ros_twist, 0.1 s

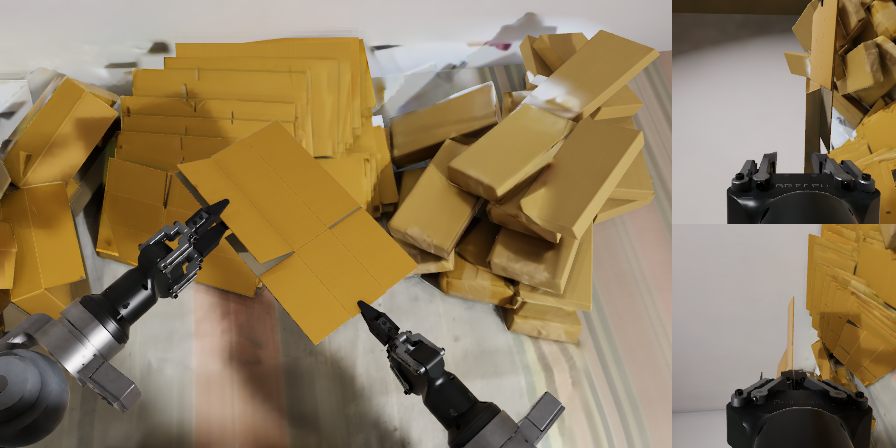R 371 36 276, 60 80 0, -7 5 -100, 2. L 429 225 321, 89 -45 -9, -7 6 -100, 41. Camera 101 6 995, 46 11 -88, 23 -97 0

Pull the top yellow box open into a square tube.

right_twist: {linear: {x: 0.000, y: 0.000, z: 0.000}, angular: {x: 0.00, y: 0.00, z: 0.00}}
right_gripper: {position: 0.000}
left_twist: {linear: {x: -0.045, y: -0.088, z: -0.020}, angular: {x: 0.00, y: 0.00, z: 0.00}}
left_gripper: {position: 0.040}
